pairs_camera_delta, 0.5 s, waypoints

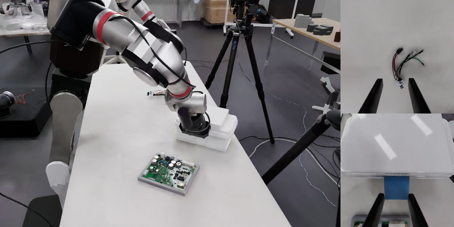R 109 87 1120, 22 50 84, 91 21 -36, 47. L -26 -210 1590, 4 86 52, 16 51 -85, 49. Camera 749, 0 -86 -51

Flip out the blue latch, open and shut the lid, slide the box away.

R: position x=+10 y=-3 z=+0 rotation rx=+0.1 ry=+0.4 rz=-0.3 grip=-11 | L: grip=+1
